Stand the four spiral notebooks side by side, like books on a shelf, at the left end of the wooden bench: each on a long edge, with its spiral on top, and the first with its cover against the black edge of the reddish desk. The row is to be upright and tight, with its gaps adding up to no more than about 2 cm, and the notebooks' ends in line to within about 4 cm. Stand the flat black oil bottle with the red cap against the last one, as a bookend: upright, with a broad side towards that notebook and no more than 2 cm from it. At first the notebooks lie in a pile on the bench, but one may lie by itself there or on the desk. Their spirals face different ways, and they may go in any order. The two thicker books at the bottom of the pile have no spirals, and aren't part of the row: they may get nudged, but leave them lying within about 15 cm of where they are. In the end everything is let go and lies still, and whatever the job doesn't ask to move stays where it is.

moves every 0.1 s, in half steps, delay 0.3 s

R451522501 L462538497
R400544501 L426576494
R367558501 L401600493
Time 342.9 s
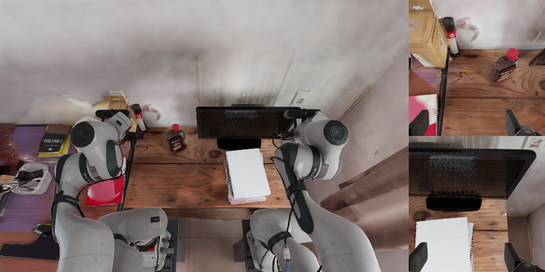C560 R587706367498587549600502501089e575658216 L418704365500587549600500501089e441657215

R378554501 L409592497498500498500
R381550504500500502500 L411586495495500495500
R379554505499500504500 L409590495493502493500
R379554505497498506500 L409590495493502493500
R379554503497498507500 L409588495492500490500
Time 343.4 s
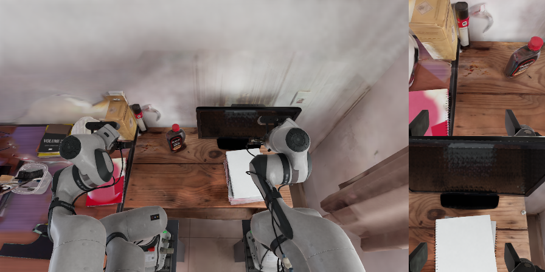C560 R562717367498588548600502502089e578657217 L399723363501588548600498501089e440652221

R377552503494498509500 L409588497492500490500
R377552505494498509500 L411588499492500490500
R379552505494496511500 L411588499492500490500
R377552503494496511500 L411588499492502490500
R377554503493496513495 L411586499490502488500
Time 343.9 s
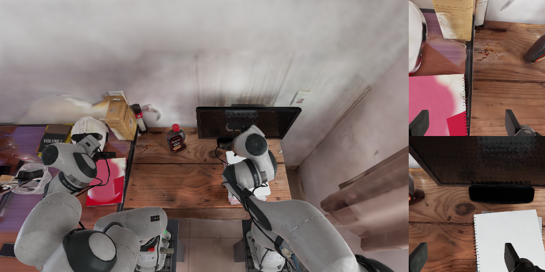C560 R530731367492589545600507503089e578644232 L376747361508591541599490502089e427637243

R377552503494498511495 L431582497490500486500
R428530505497498507500 L449550502493500493500
R428530505497498506500 L462514509498500498500
R461514503 L468506506497500493500
R470514498 L474528495492500490500e402528449
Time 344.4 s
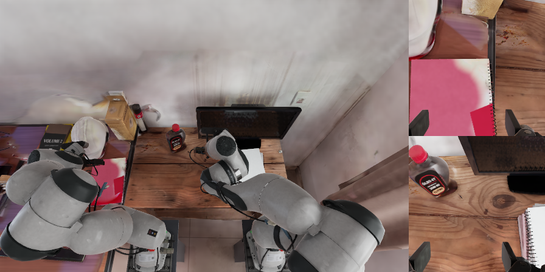C560 R500745367482590539598517506084e570632256 L356768359517593533598480504089e411632273

R509498508 L486540489492500490500e401530442
R453518499497498504500 L464556487489500486500e390548469
R448524496495498505500 L462534495487500491500
R418538505494498509500 L447550498481500482500
R410542511497498507500 L435568490476498475500
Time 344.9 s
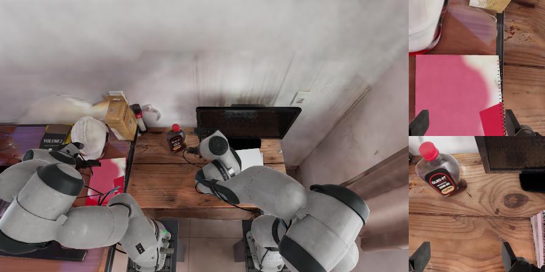C560 R492748368479590538598519507084e565631265 L349774359523593529597475505089e398637276

R391548497495496507500 L450550495483502482500
R422534505495498507500 L475516503495502495500
R445520510497498506500 L505486495
R438522496499498506500 L507490495
R414540500496498509500 L502504502
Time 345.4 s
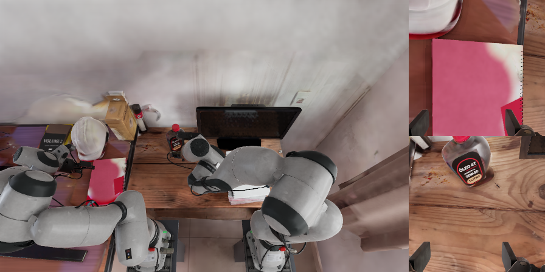C560 R470758367473591532596526508084e557632288 L337787358537592516592461509089e376652277

R395552508494498509500 L500504500
R375556505491496513500
R378550509491494515500
R387544507490492520500
R389552505486492522500
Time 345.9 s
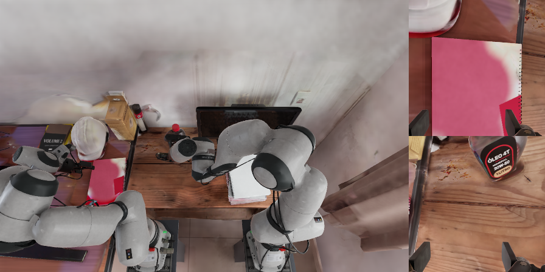C560 R449767367465589527593534509084e554641314 L338786358536592516592462509089e378651277

R389550505485490526500
R387546503483490527500
R392544502479488533500
R394544502479486533500
R395542506479486535500
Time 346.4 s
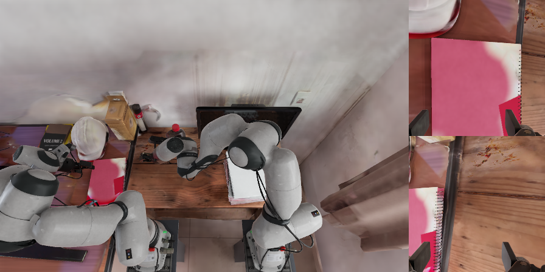C560 R419780368446583514584553510084e542664335 L338785358536592516592463509089e378650278

R393542504477488534500
R433524501486492520500
R475508501497496506500
R500486498
R502490498
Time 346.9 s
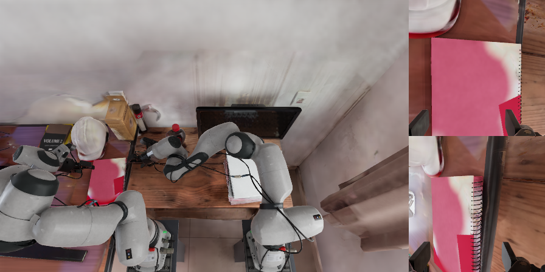C560 R394792368424565493564576506084e542702352 L338785358536592516592463509089e378650278

R502508498
R500504498
hold
hold
hold
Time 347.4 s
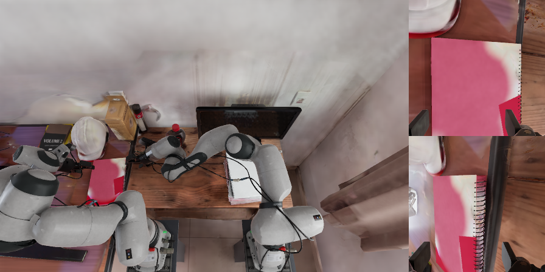C560 R393792368424564492564577507084e542707353 L338785358536592516592463509089e378650278

hold
hold
R489524484499502504500 L497536485494502499500
R477546471498502508500 L494570468488506498500
R467562461500502512500 L492590468486506497500
R465560469500500512500 L488582475486504499500
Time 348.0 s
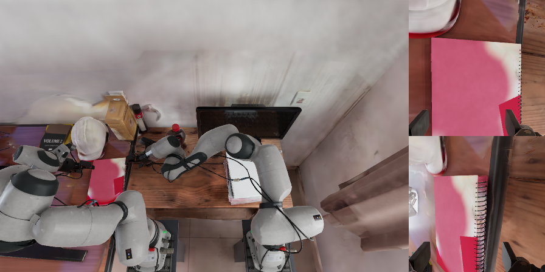C560 R392791367424564492564577507084e541708352 L338786357536592515592463509089e378651278

R470552474500500510500 L493562484490504500500
R470552474500500510500 L499554494e471538505
R470546474500502510500 L504540501e478528496
R468542478500502510500 L508528500
R469528492 L518508503
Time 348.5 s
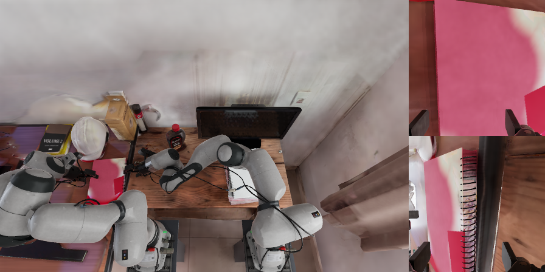C560 R386806358419557491557582505084e534721348 L337805350537593504592462509089e369660281

R471518501 L524500503
R483506503 L530500502
R492500500 L532500502
L540500504
Re496488501 L544502504
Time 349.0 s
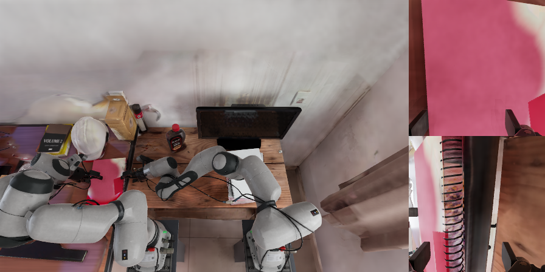C560 R379814354416553492553585505084e530733343 L341809351537593504592463509089e367663281

Re496488501 L542500504
L544502504
L528502501
R504504503 L514502501
hold
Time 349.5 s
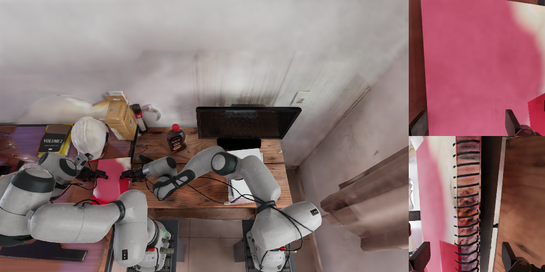C560 R378814354416553492553585504084e529733342 L349809352537593504592463509089e370660282

R496496497
hold
hold
hold
hold
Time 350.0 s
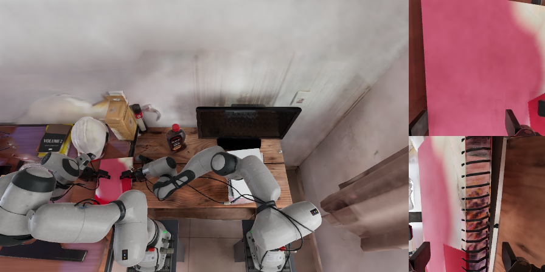C560 R378814354416553492553585505084e529732342 L352809352537593504592463509089e370659282

hold
hold
hold
hold
hold
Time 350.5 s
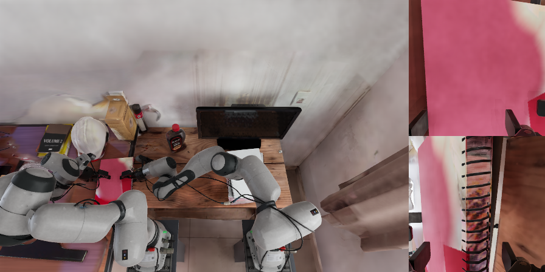C560 R378814354416553492553585505084e529732342 L352809352538593504592462509089e370659282

R502482500499500504476 L474458499
R504464501498500510476 L446416496
R508452500500498512460 L442380497
R508456500500498512470 L465378501
R504452501499500514460 L495388515501502496500
R500452498497500514469 L495382515499504494500e540466483
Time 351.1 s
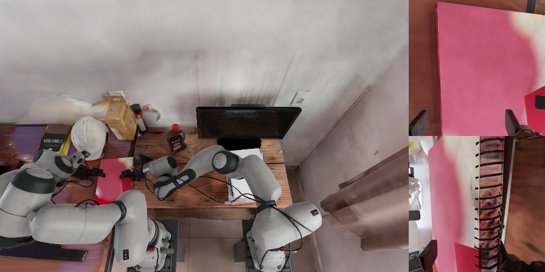C560 R379810354414550492549587504066e530732344 L346799352538593504592462509089e374655280

R502452498498500512460 L493378513500506492500e534472482
R502454498500500512470 L493380515500504492500
R502464500500500502472 L499388514500508488500
R502472500502500492474 L499390514499512482500
R498446502502500468475 L495436505500508488500e481512490
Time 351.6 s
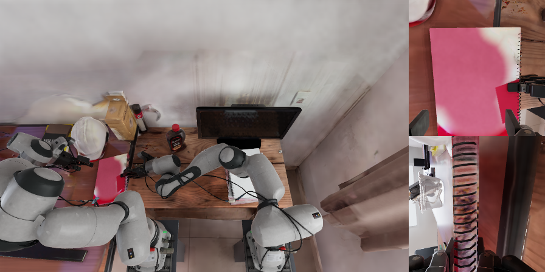C560 R380798354409540491540592504027e536730347 L344769355542590503590457506089e384646277

R494420501505500450475 L490482500e484512487
R501408506506502438490e438260439 L497512495
R510410512505504440490e457310425 L496502497
R523428517506502446490 L493494497
R530442524506500446490 L493498495
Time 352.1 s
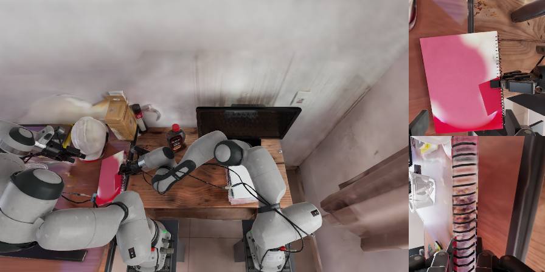C560 R381786354421561491561579507025e530703345 L344752358551586501586449500089e384646277

R534440533506502446490 L496500497
R534432527506502448490
R555478502505506454490
R576522486502512456490
R560564485504514458490
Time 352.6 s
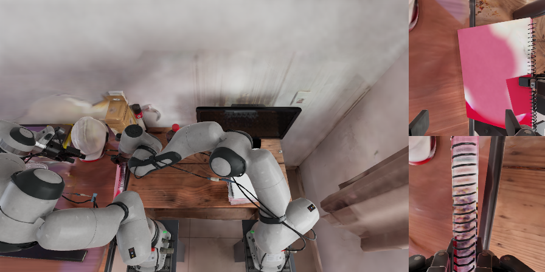C560 R390769359462592496592538509025e523674330 L344752358550586501586450500089e384645277

R523564494506512460490
R467548502504506478490
R448536504502502492490
R461524513
R484522511
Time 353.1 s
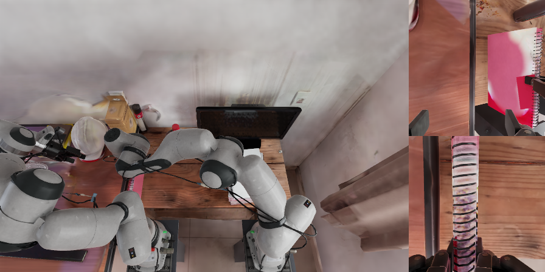C560 R403779356499600499600501502025e515677323 L343752358550587500587450500089e384645277

R493510505
R493498505
R497486506
R497488504
R500492502
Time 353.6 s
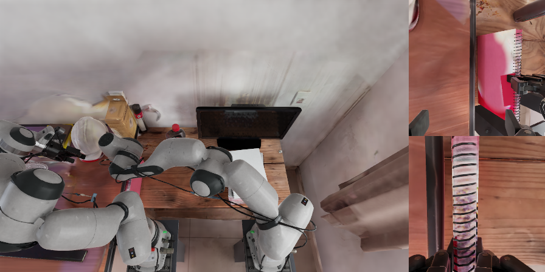C560 R397787356501600498600499501025e507690321 L343752358550587501587450500089e384645277

R499492504
R499494504
hold
hold
hold
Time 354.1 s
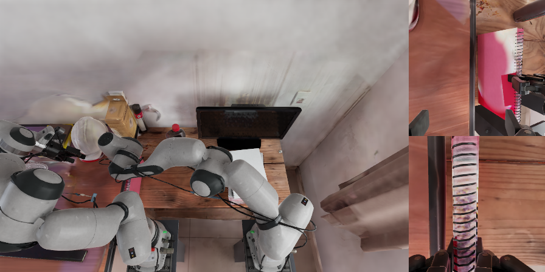C560 R396786357501600499600499502025e507690321 L343752358550587501587450500089e384645277

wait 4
R498506498
R500512500
R500510500
R498506502
R498504502
R500510500
R500512500
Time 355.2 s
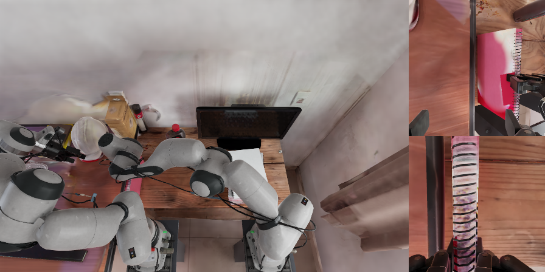C560 R396788357501600499600499501025e507691321 L343752358550587501587450500089e384645277

R498510502
R500512502
R500516502
R500520502
R500524502
R500500500
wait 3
R500500500500500500514
R500498500500500500511
R500496500500500500511
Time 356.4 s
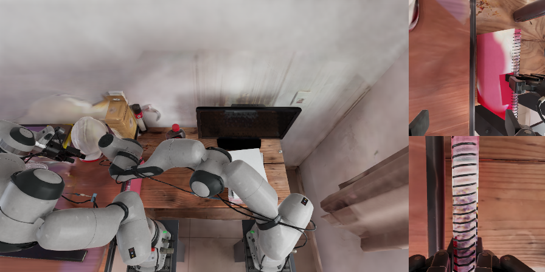C560 R396789356501600499600499501025e507691321 L343752358550587501587450500089e384645277

R502498498
R502478498
R502452498
R509430498 L557480503505492487500
R513432496 L611460505510484471500
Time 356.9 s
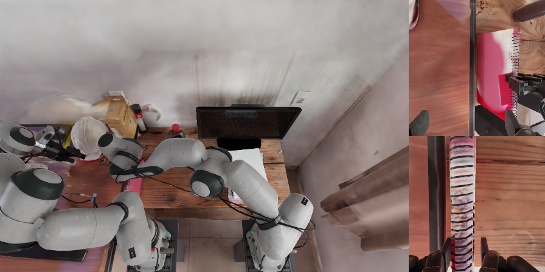C560 R396787357500600500600500501037e507690321 L343752358550587501587450500089e385645276

R551460500 L640448502513482466500
R587480502 L632450503514484468500
R622496503498500500509 L633454507514484470500e588458498
R630500502498500502509 L619462504511486476500e586466498
R576504496498500502507 L581478501507490483500
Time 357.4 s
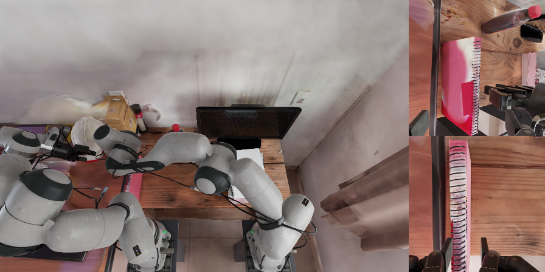C560 R402772357501600500600499501037e513679321 L365744359566575512575434505089e394639274

R574504496499500504505e550442483 L583484502505490485500
R540504495500498502505e521470484 L560490503504494491500
R584502500 L589486505507492487500
R603498503499498504505 L612492509505492487500
R633502505499498506505 L642496515507492487500
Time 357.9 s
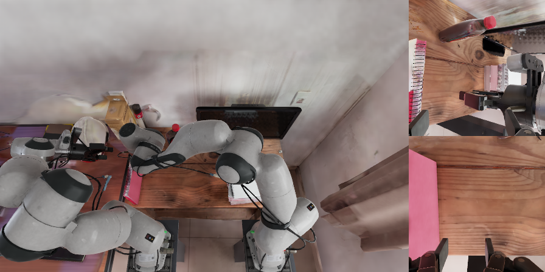C560 R426771359501600500600499501049e531657322 L390737360576560523561421506089e408633270

R633498505500498508509 L639512520503494494500
R622500499501498506505 L638516524501496496500
R622498501500498508508 L635520528500496500495
R626498502500498508500 L636522526500498500495
R626498502500498508508 L632526525500498500495
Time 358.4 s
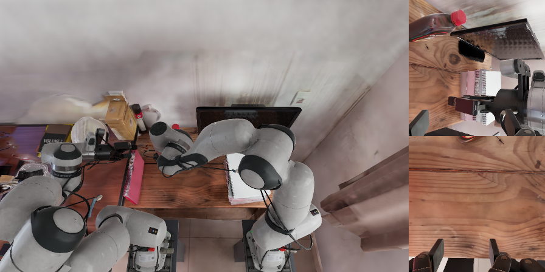C560 R455770361498600501600502502059e547642313 L421736363580552529553415505089e409637252

R622498501500498508505 L629530527
R620498502500498508509 L623538526
R624498503500498508505 L620542523
R622498503501498506508 L614548524e518472607
R623498505500498508505 L611550525e547468619
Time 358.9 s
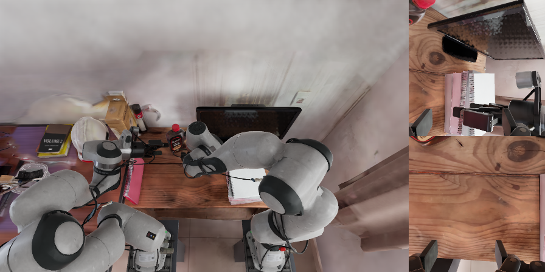C560 R489769363492600502600508503071e559632294 L455742369580552529553415505083e407637254

R621498507500498508509 L607556506
R621498507502498509505 L603558485
R617498504502496511507 L596560465
R617496504502496513500 L593564463
R613496505501496515500 L595566463
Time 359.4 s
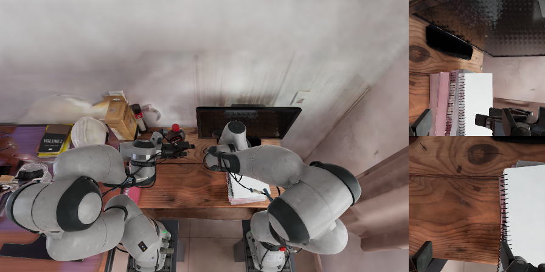C560 R522769365486599503599514503083e564630277 L485754372580552529553415506083e414632277

R611498507503496515500 L596566465
R605498506505496517500 L596566465
R605498506504494519500 L594566465
R605496506504494521500 L554540482
R604496510504496521500 L514514501
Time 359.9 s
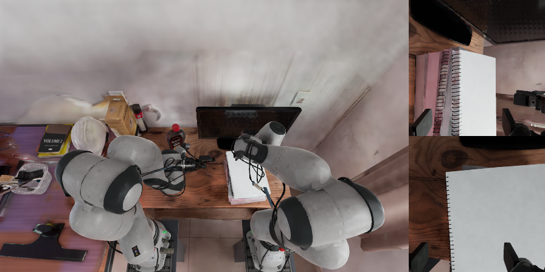C560 R552768366475597506597524506088e570629272 L510769361581552529553415506083e436631291

R560500507502496513500 L488492512
R513502505 L492498500
R485502503 L499506496
R496502501 L498506500
L498502502
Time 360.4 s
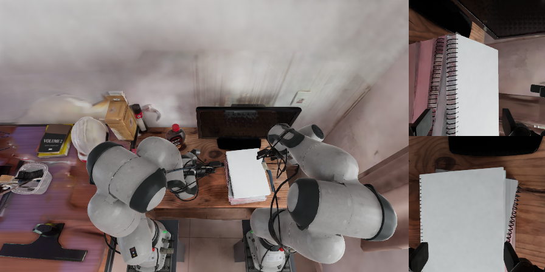C560 R575767367461592508592538510088e576629275 L520775358580552530552415506083e450633295

hold
hold
hold
hold
hold
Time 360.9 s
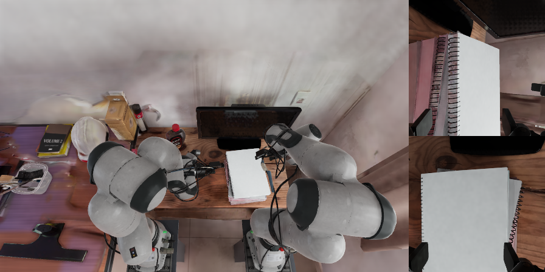C560 R574767367462592508592537511088e576629277 L520776358580552530553415506083e453635296

R504534491494498499500 L515524499496508489500
R508570479486496497500 L531548498494516480500
R510590478484494497500 L537572499492522476500
R511582486488494498500 L538568501492520478500
R503562493494496501500 L541546500492516480500
R503556494 L533540500495512485500
R496538499 L530528502497508493500
R490526500 L528520501
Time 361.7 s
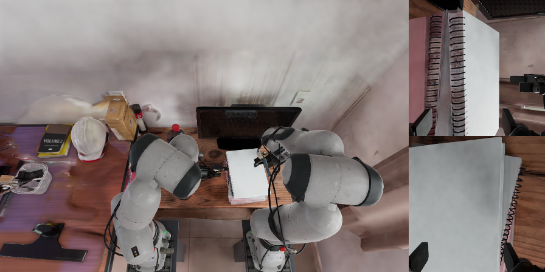C560 R575784362463593496592537510088e577631293 L528788357591539516539408504083e473647308

R482508501 L518506501
R480504498 L506502499
R474500495 L496502497
R470500496
R462498495
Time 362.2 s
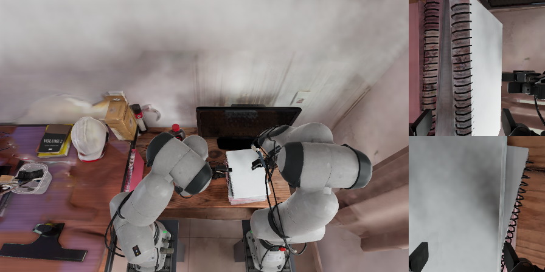C560 R572792362462592496592538511088e576633303 L534793357593535511535406503083e480655313

R460500494
R463500493
R465498493
R476498495
R491500496
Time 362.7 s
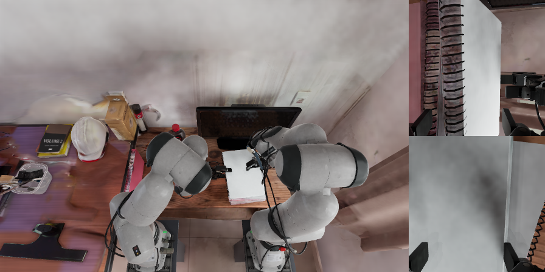C560 R565792361463593496592538511088e574633302 L534793357593535511535406504083e480655313

hold
hold
hold
R528458501 L500488500500500498477
R554416506 L502474500500500498477
R580394505 L500464502500500500461
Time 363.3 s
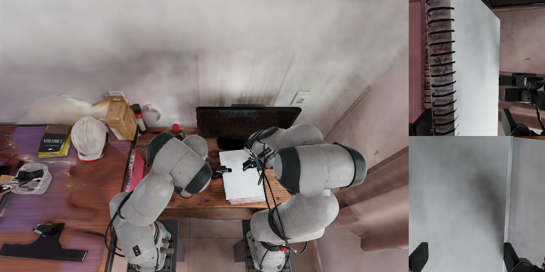C560 R561792360463593496592538511088e573632299 L534793357593535511535406504083e480655313

R584408500 L500462500500500500470
R575460502500504512500 L502460500500500500460
R564488506501510525500 L502464498500500500469
R557520503507514540500 L502464500500500500460
R548530503508514544500 L502464498500500498468
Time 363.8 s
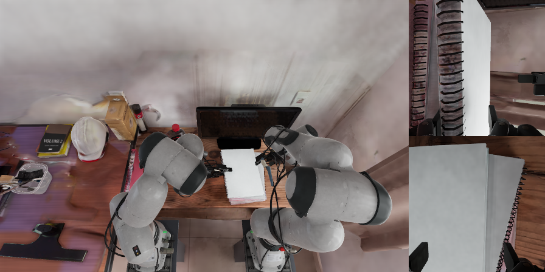C560 R576773362461592497592539510088e578630284 L533787357593534511534406504048e476650311

R544532506511516549495 L502472498499500504474
R546532507509516547495 L506472501499500506474
R548530507511518547494 L526448505495500524474
R528518505505508527500 L524454505498500522490
R528518503505508527500 L534434504498498534490
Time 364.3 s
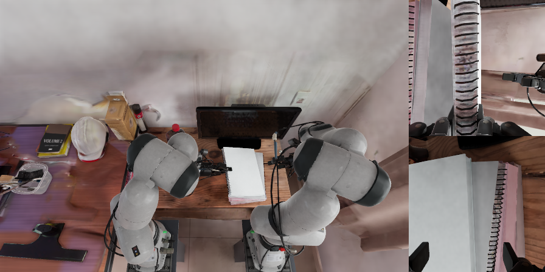C560 R589778362431572510572569502084e587634301 L534781357592537510536407504026e469644306

R509504506503504515500 L532434502494498542490
R514508501502504509500 L537420507494500554490
L531434508496500532490
R493492505 L510470502494500523490
R499500496 L499486504496500522490
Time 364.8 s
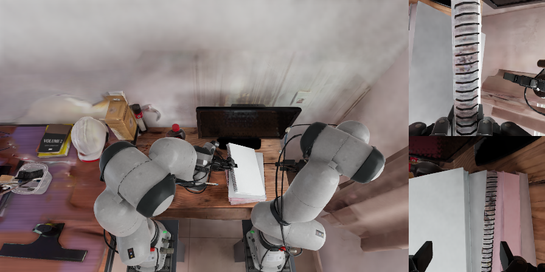C560 R597783362417552520553585500080e598645318 L540768358577564509563423507026e456634294

R502502492 L513460507497500526490
L520452504498498522490
L503464505497500528490
L499464506497498524490
L502460500495500528490
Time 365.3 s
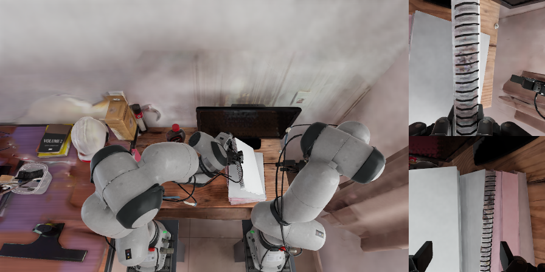C560 R596783362417552520553585500080e598645318 L544759359559581506580441509026e450632289

L498466508497500524490
L473468505498498522490
L444474504498498520490
L401484497499500514490
L382490498
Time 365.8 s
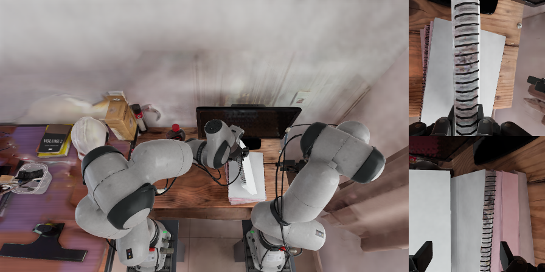C560 R596783363417552520553585500080e598645318 L542753360538592504592462510026e444631288

L371500496502500500490
L371498494
L376490499501502504490e423506443
L374490498499502506490e433510436
L374492496499502506490
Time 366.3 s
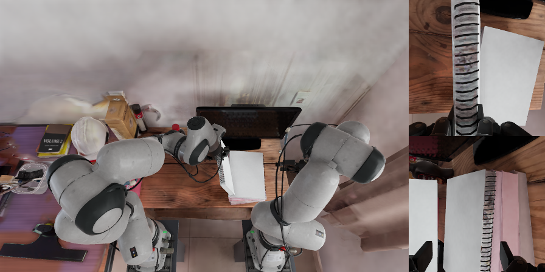C560 R596782363417552519553585500080e598645318 L514752359529596503595471511026e427630282

L376492497501504504490
L372494496501504504490
L372494498501502506490
L376494499501502506490
L378498497501502506490
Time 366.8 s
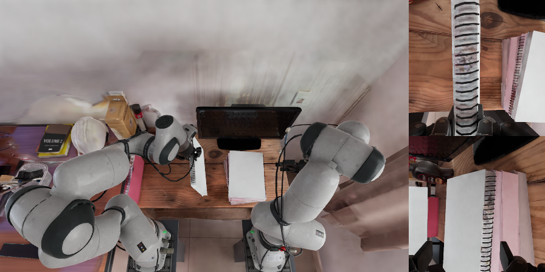C560 R596782363417552519553585500080e598645318 L481752359523597501597477509026e411633267

L384510498501504506490
L393520498500504508490e514504470
L404536500500504510490e525492495
L408546503502504513490
L416562504502506513490
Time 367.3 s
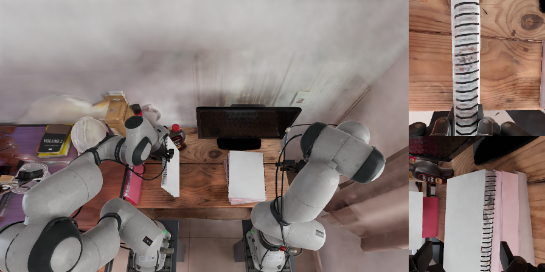C560 R596782362417552519553585500080e598645318 L448754357516599501598484507026e406637254

L422570503502506513490
L426574504502504513490
L427572507502504513490
L436560506500504508490
L442550507501502504490
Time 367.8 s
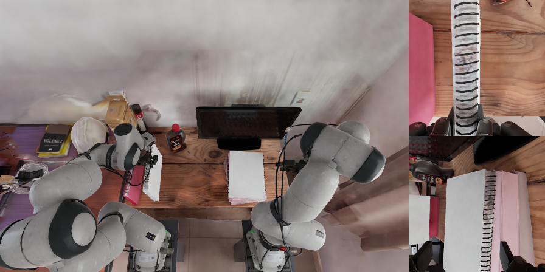C560 R596782362417552519553585500080e598645318 L424769356504600499600496503026e412633261

L460536509
L472534507
L493528507
L498524508
L503514507
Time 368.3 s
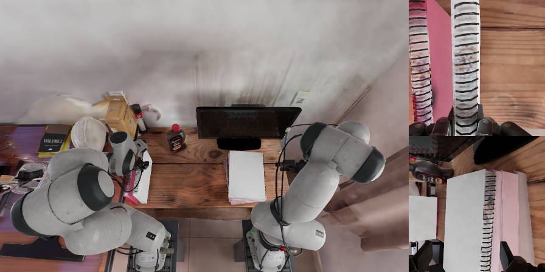C560 R596782362417552519553585500080e598645318 L409784356498600499600502501026e419631280

L501506506
L503504507
L503504507
L503504505
L501500504
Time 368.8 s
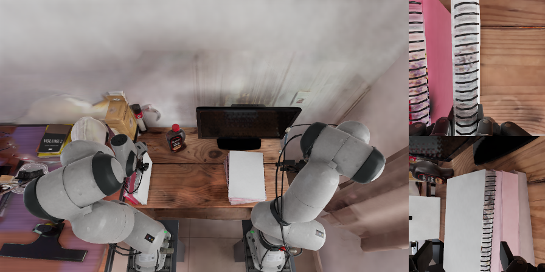C560 R596782362417552519553585500080e598645318 L408788356498600499600502501026e422631288

L503496507
L503496507
L503496507
L503496505
L502498502
hold
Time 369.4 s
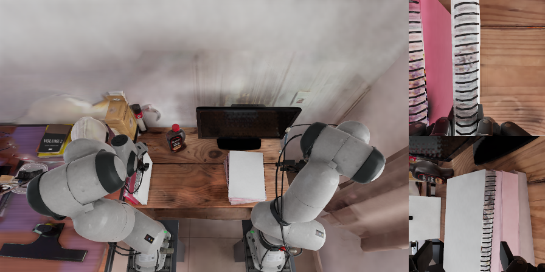C560 R596782362417552519553584500080e598645318 L408789356498600499600502501026e423631290

hold
hold
hold
L500498502500500500514
L500496502500500500510
L500494500500500500510
